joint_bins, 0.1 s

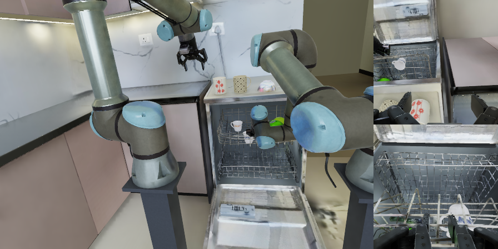R joints 104 -22 99 -212 -101 11, 688 -42 -873, 71 0 -71, 0 100 0, 30. L joints 71 -90 111 -135 -85 -13, 586 266 -442, 42 -4 -91, 8 100 0, 87. Camera -570 12 -315, 90 26 -33, 23 -96 -13

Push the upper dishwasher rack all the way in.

127 130 120 134 129 127 86 128 128 128 128 128 128 254
